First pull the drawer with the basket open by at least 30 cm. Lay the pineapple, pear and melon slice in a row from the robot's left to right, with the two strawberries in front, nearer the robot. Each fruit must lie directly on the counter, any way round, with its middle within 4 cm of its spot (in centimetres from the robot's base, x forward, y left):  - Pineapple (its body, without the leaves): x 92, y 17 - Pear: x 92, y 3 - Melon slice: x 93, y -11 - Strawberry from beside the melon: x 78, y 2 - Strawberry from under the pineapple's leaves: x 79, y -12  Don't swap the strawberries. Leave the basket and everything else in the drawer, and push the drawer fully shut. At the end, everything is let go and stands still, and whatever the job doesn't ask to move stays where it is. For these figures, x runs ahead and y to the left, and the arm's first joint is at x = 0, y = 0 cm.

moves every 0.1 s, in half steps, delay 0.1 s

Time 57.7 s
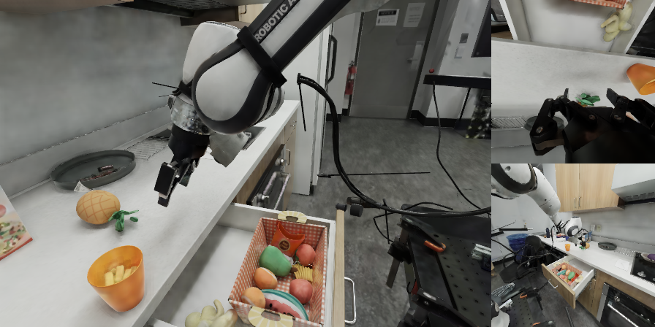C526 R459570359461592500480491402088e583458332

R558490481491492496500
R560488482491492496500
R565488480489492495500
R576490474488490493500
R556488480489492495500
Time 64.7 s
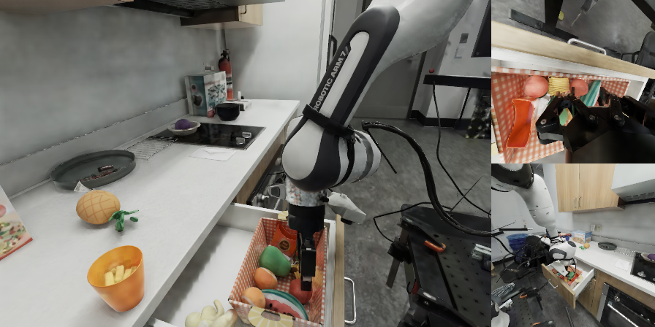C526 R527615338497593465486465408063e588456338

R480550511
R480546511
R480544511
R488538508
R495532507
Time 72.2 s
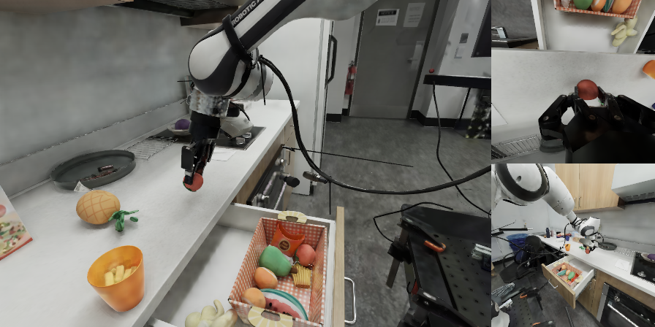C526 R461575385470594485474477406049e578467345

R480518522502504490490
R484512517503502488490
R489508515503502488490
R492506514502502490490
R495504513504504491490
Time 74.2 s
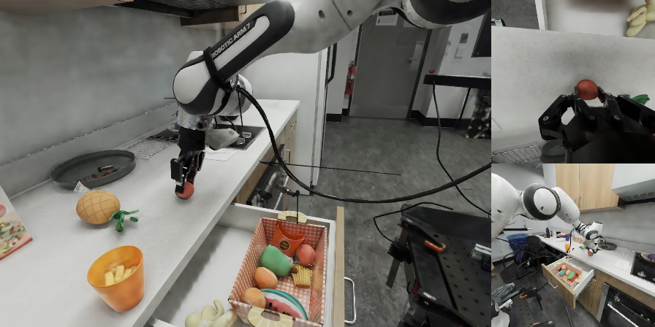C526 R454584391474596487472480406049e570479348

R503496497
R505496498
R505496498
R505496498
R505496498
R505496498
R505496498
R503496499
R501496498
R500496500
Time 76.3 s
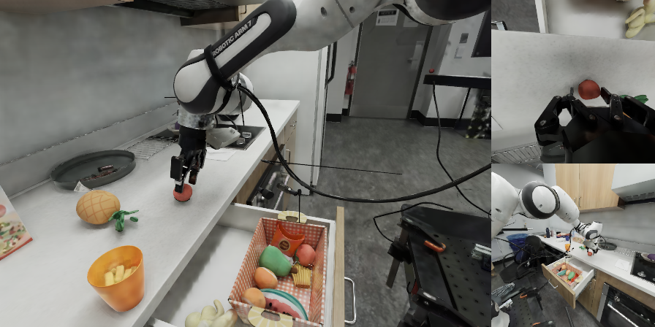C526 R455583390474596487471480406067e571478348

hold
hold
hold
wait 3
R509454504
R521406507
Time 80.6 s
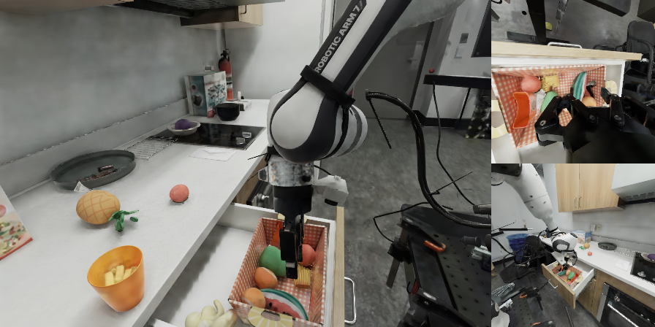C526 R521602334501592462467464413067e593451333

R504534495
R503530497498500504500
R502528496
R502526496498500504500
R502528496
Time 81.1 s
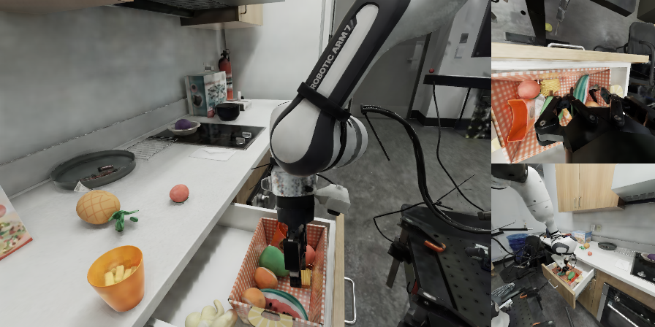C526 R523606333502592461467464413067e590453334

R502524496
R498518499
R496514498
R496510500
R494508499
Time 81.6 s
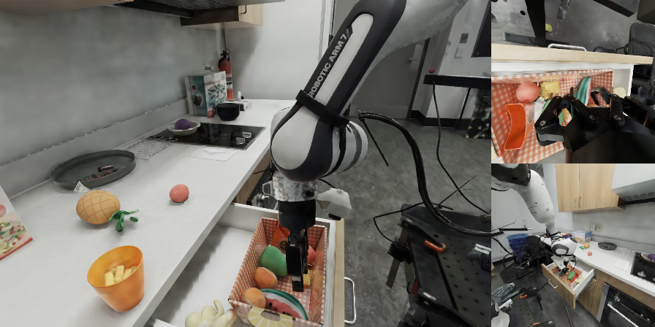C526 R524608333503592460467463413067e589454334

R494508499
R498508499
R500506500
hold
hold
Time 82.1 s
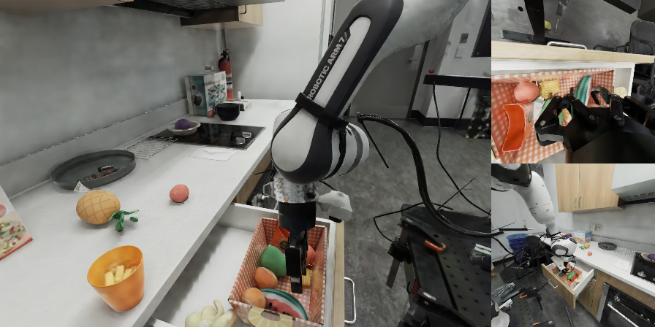C526 R523609333500592461467463413067e588454335

hold
hold
R498516490499500497494
R496534483499500497494
R494548478499500497495
R493558475
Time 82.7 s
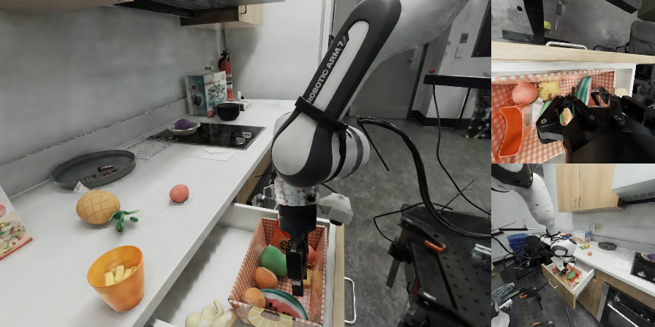C526 R524611331501592460467463413061e586456335

R490558478
R486554481
R484540487
R483534488
R484528491
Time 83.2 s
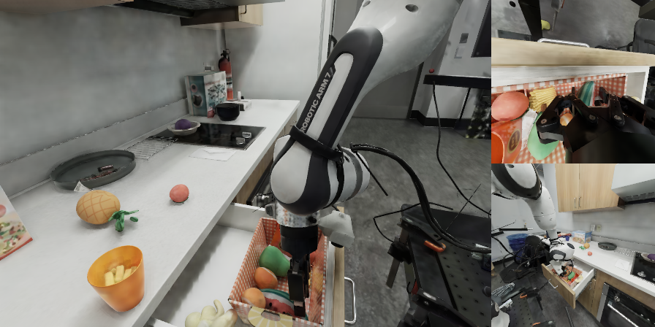C526 R524620327502592460467463413060e581461337

R484526491
R486524492
R488522493
R492516492
R499510493
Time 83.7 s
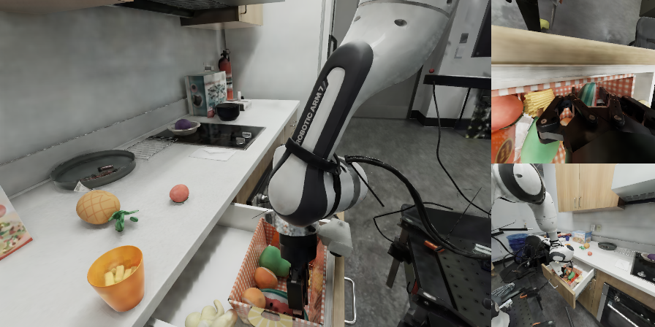C526 R524624326502592460467463413060e579463338

R501506494
R500502496
hold
hold
hold
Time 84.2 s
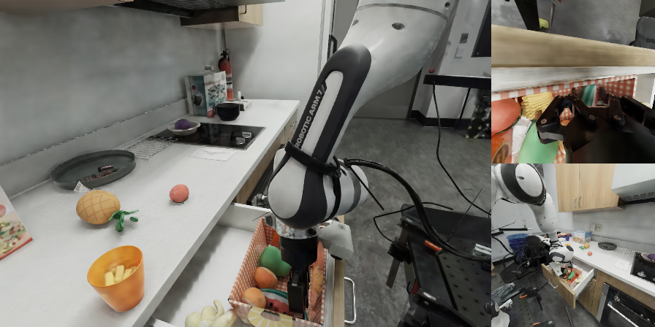C526 R524624326501592460467462414060e578464338

R501502498502500501460
R501502498502500501460
R501502498502500501460
R501500498500500500460
R500500500500500500461
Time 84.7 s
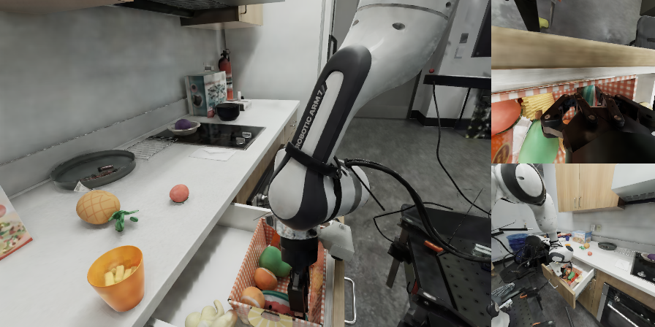C526 R524624325501592460467463413040e578464338

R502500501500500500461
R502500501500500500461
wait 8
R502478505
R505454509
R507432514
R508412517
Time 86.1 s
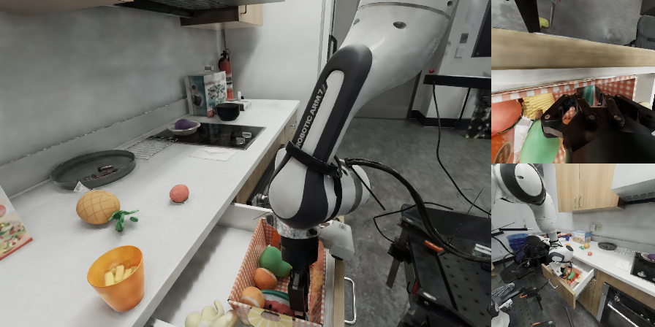C526 R524623326500592461467463413039e580462337

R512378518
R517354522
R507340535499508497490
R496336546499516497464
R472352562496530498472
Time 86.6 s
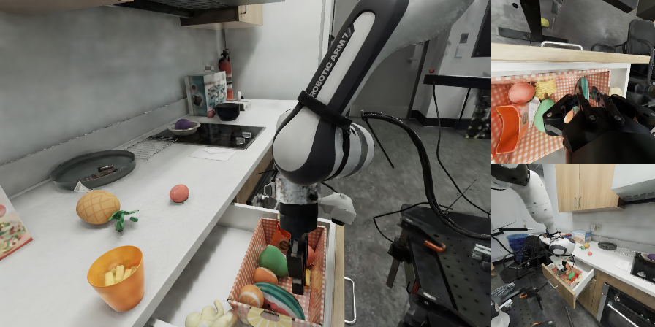C526 R521602332497592460466461414021e592452333

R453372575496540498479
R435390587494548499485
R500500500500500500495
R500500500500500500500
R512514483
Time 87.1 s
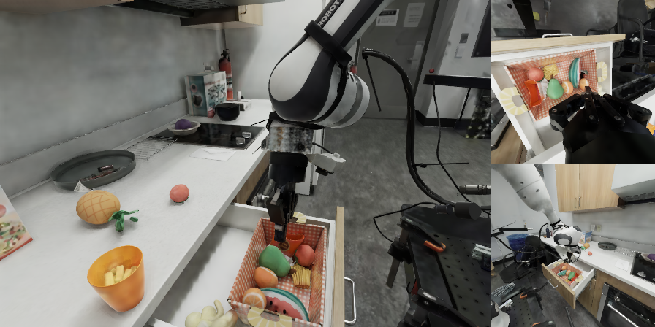C526 R516588340488591461456460420000e601446331

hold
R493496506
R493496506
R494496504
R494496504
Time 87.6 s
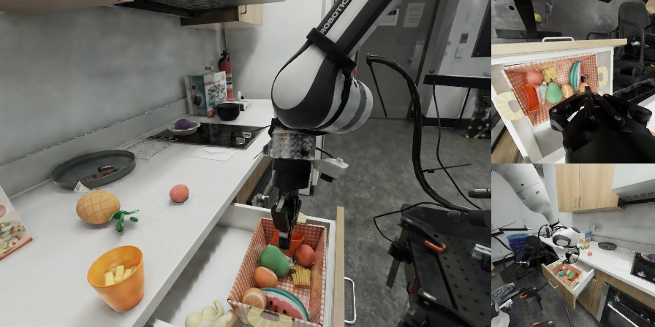C526 R516589340488591461457460419000e601447331

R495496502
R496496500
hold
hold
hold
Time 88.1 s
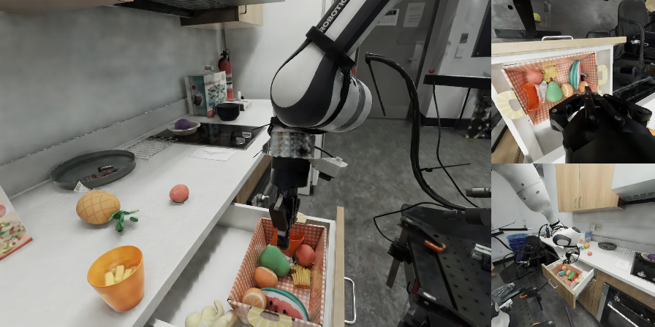C526 R515588340488591461455460420000e601447331

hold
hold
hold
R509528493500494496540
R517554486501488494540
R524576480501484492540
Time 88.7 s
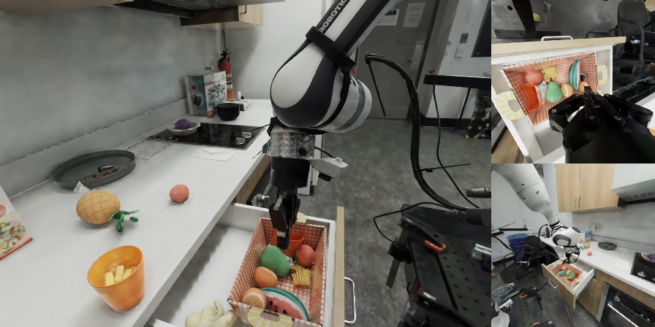C526 R516590339489591460455460420013e599447332

R525584482501480492540
R521580487502480494540
R512558497503482497530
R505546498504484500521
R503538499504486500511
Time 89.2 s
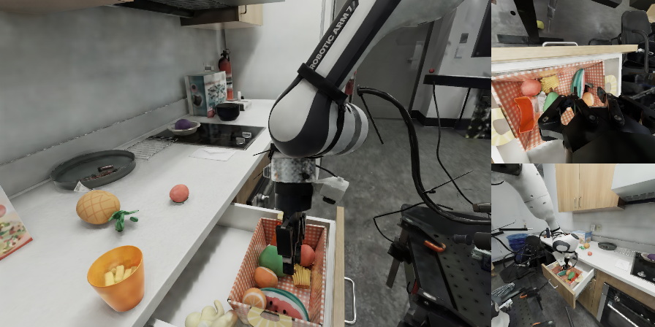C526 R520601335496591459458461418061e593451334

R503534499504486500500
R504534500504486500500
R504534500504486502500
R504532500504486502500
R504532500504486502500
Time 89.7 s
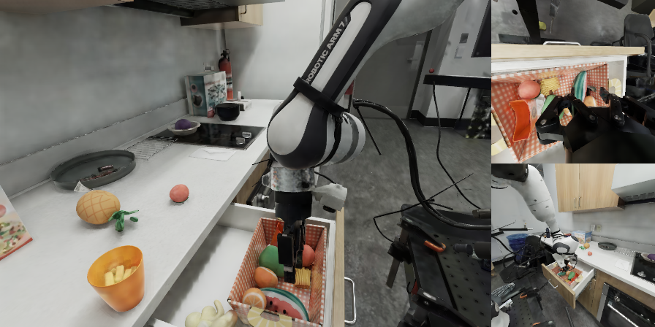C526 R521605334498591459461461416063e590453335

R504532500504488500500
R503526503504488500500
R500520504504490502500
R499516506506490502500
R499512506506492502500
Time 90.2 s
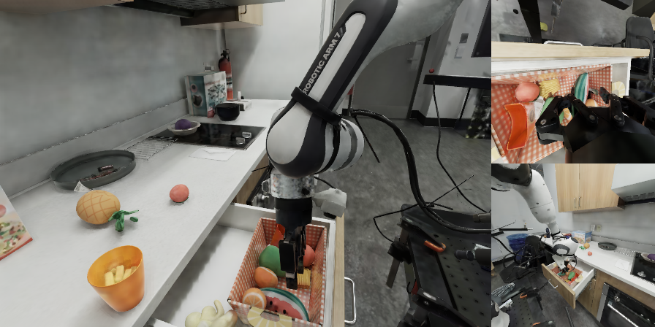C526 R521607334500591459462462416063e588454336

R500512504506492502500
R500512504504492502500
R503510503504492502500
R502508505
R502504505
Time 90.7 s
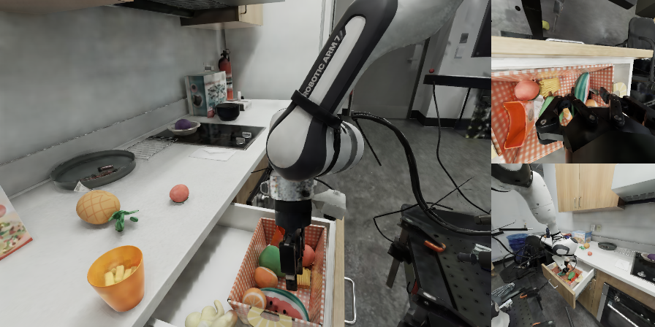C526 R521608334500592460465463414063e588455335

R500502504
hold
hold
hold
hold
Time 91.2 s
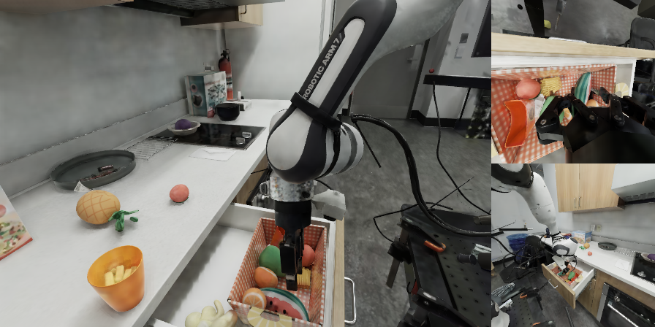C526 R521609334500592461466463413063e586456336

hold
R499518493
R497536486498498499500
R495550481
R491558475
R488558471
R488552473
R486538477
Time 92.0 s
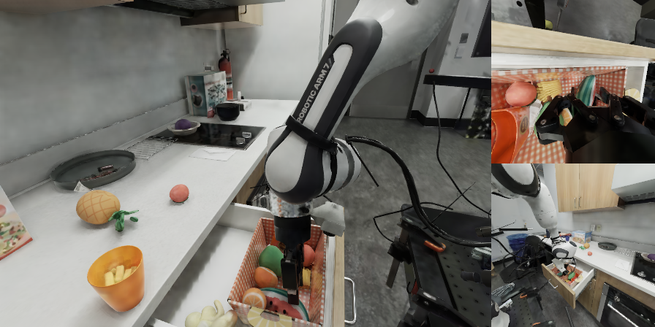C526 R522618331503592461468464412063e582460337

R487530479
R486524481497504503500
R488520482497504503500
R488518482497504503500
R490516483497504503500
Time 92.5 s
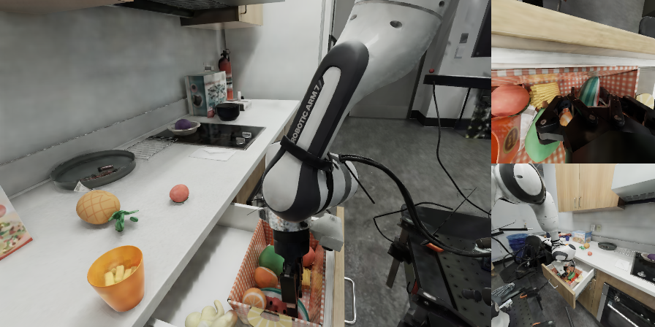C526 R521624330503592461468464412063e578464338

R496510483497506503500
R503504484497506503500
R504500486497504503500
R503498488497504503500
R503496488498504504500
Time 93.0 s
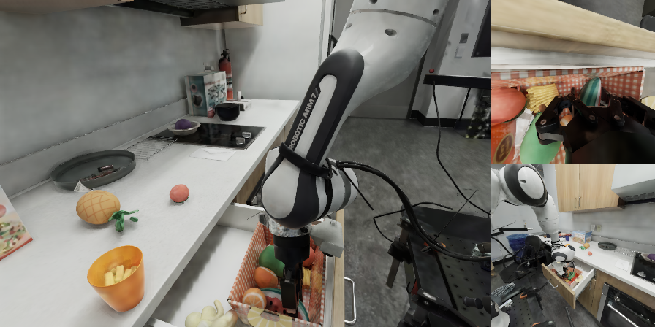C526 R522625329503592461468464412063e577466338

R503496488498504504500
R503496488497504503500
R503496488497506503500
R504496491
R503494497
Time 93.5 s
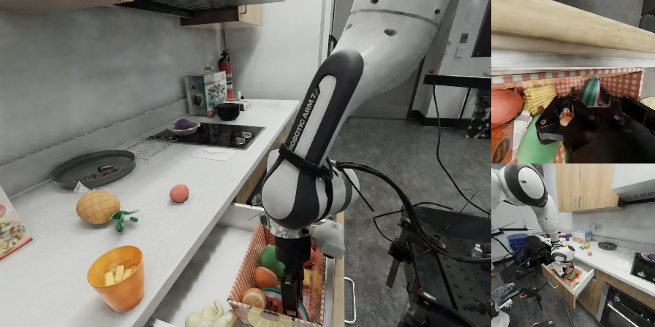C526 R521626327502592460467463413063e577466338

R503494499
R502494501
R502494501
R502494501
R500494500
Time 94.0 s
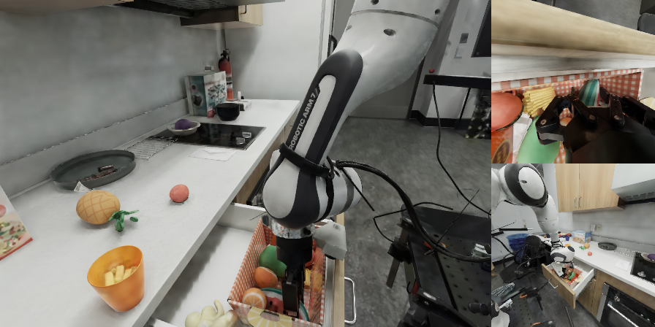C526 R522626327501592460466462414063e577465338

R500494500
R500494500
R500496500500498500460
R500498500500498500460
R501500498500500500460
R501500498501500498460
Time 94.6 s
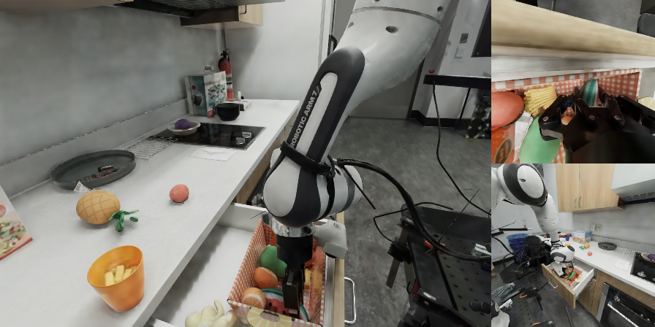C526 R522625327500592460467462414045e577465338

R501502498501500498460
R501502498501500498460
R501502498501500498460
hold
hold
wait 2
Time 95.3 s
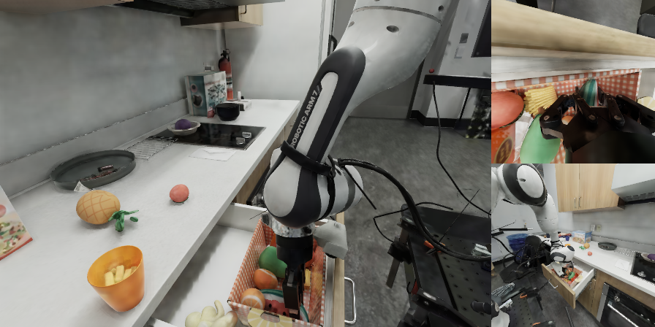C526 R522625327501592460467462413045e577465338

hold
hold
hold
hold
hold
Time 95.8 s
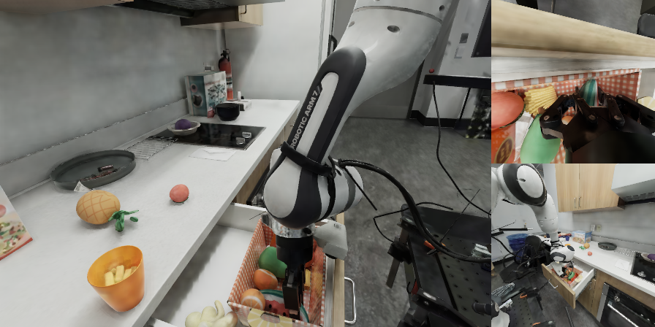C526 R522625327501592460466463413045e577465338

hold
R501478507
R504456510
R506434516
R508416517
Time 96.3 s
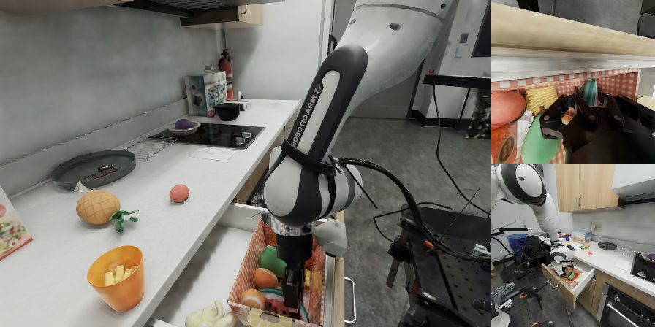C526 R522622328501592461466463413045e580462337

R512386518
R517362520
R504350532499506502490
R492346544498514504490
R466360559497528507490
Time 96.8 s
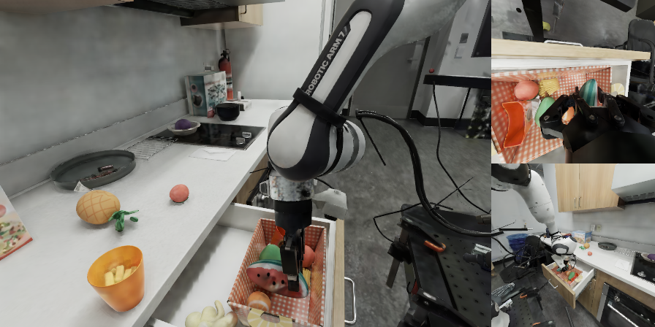C526 R520601334500592460464463414045e591453334

R447376573494538508490
R431394581494546508490
R415406588492550509490
R412422578490548509490
R415434568489542511490
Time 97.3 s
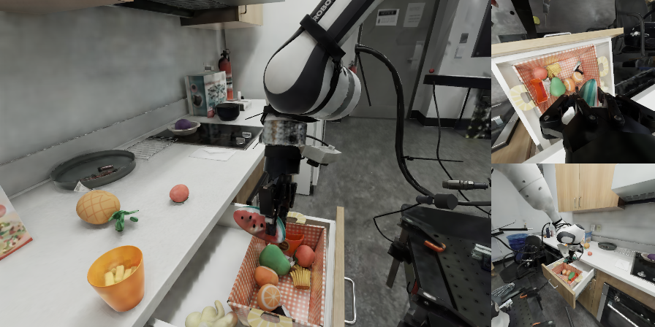C526 R509581349485591463444461427045e601447332

R420444560489538511490
R440462538491526507490
R440468540491526507490
R435472546491530507490
R424470557490534509490
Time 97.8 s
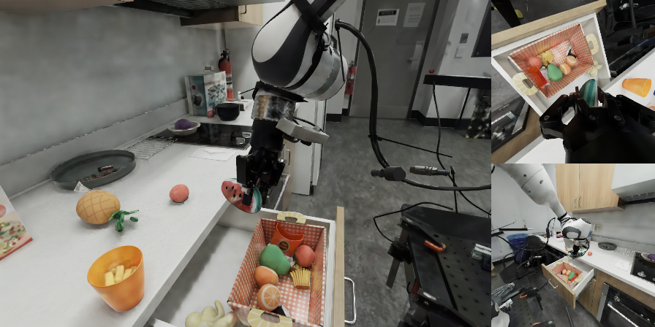C526 R499573358474590465432457440045e601447334

R416474569492536509490
R411480575492536509490
R409484576493538510490
R405492579493538510490
R403496580495538511490
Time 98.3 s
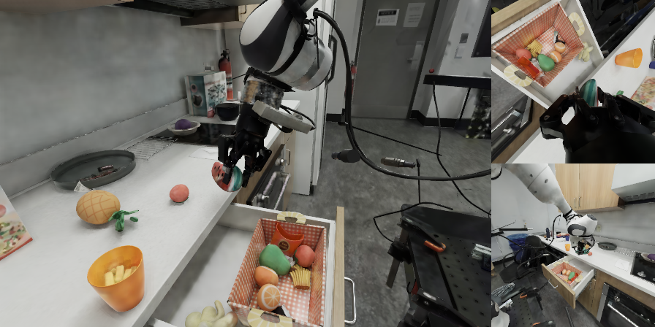C526 R488566370464588469422453458044e598449336

R402500582495538511490
R423504563496528509490
R423508563496528509490
R419510568495530511490
R411510577495534511490
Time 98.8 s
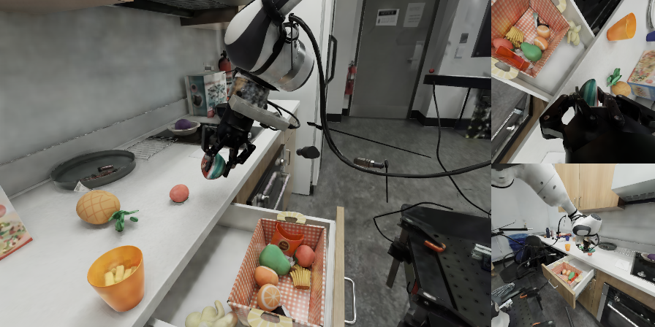C526 R476565380455586475418450474044e592453339

R424512566496528509490
R423516569496528509490
R419518572496530509490
R410518579495534511490
R424516566496528509490
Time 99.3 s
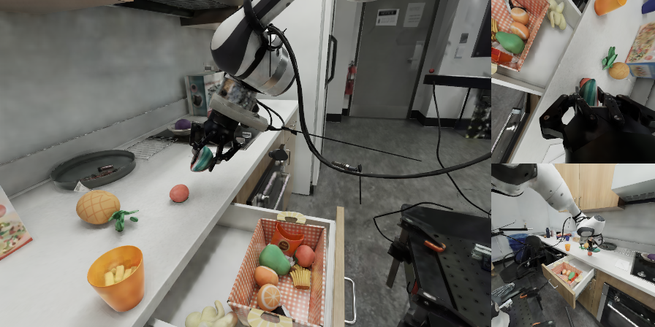C526 R466566391449584482416447490044e586459343

R421518568498528510490
R417518571498532510490
R410518579497534512490
R425518564498528510490
R422522567498528510490
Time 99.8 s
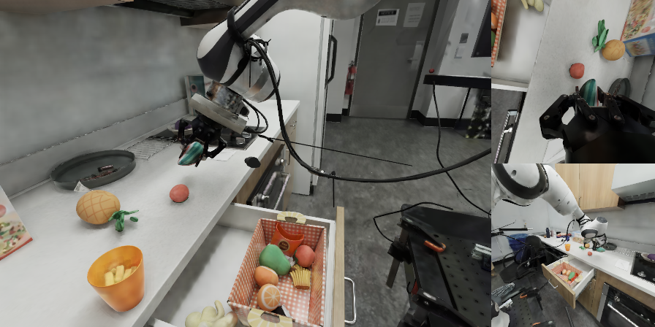C526 R455567401444582490417444505044e579467346

R419524572498532510490
R412524580497536512490
R427522565498528510490
R426534566498524510490
R426544571499522508490
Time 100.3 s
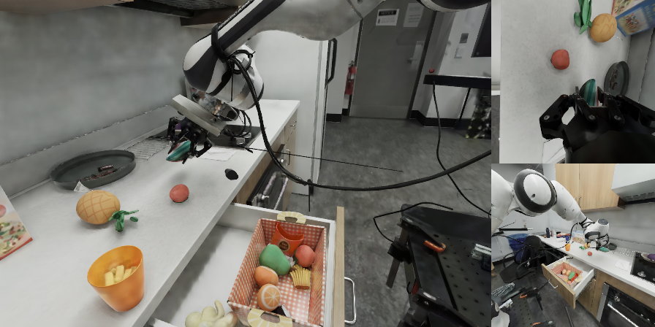C526 R445568410441581498421442520044e572477348

R429544570499522508490
R432556569499516506490
R437562560502510505490
R444562555502504505490
R458550543
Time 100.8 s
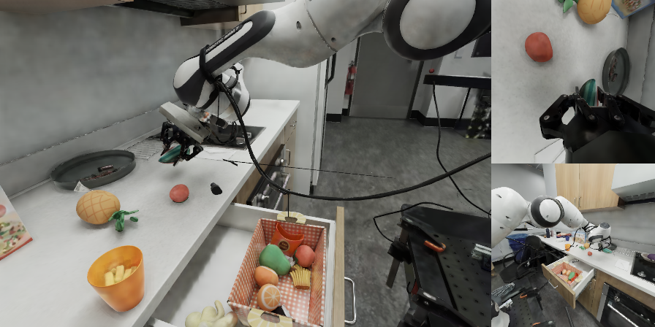C526 R435575419439579504424440527044e566490350

R465546537
R472540536
R477536534
R481534533
R485534531
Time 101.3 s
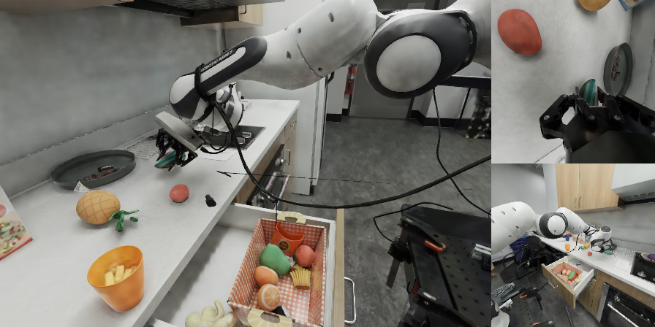C526 R431580422438578504425439526044e563502353

R486534529
R488532528
R489532526
R492530525
R495524522
